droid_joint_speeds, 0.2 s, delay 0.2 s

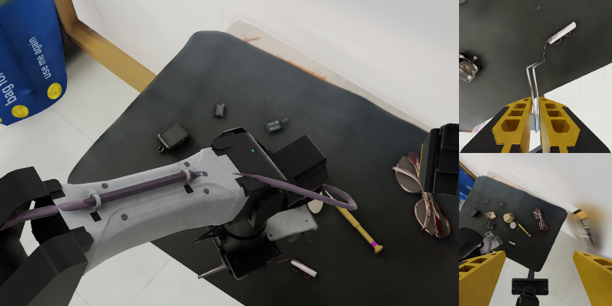R joints -12 77 97 -83 -5 -11, 277 -274 310, 47 -1 -88, 0 -100 1, 94. L joints -48 110 81 -62 1 8, 235 -29 61, -2 1 -100, -83 -56 1, 8. Camera -20 -50 819, 48 7 -88, 14 -99 0

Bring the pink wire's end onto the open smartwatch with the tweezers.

[0.00, 0.00, 0.00, 0.00, 0.00, 0.00, 0.00, -0.03, 0.01, 0.00, 0.01, 0.00, -0.03, 0.92]
